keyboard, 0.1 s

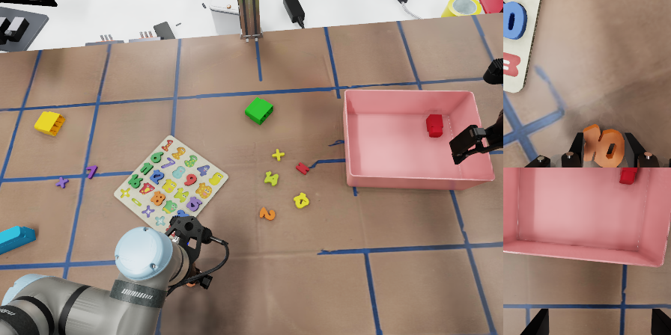R 380 557 254, 0 100 0, 100 0 4, 87. L -192 788 79, 0 100 0, 92 0 -39, 39. Camera 808, -6 91 41, 100 6 0

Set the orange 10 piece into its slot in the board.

L> d2 r5 w24 x39
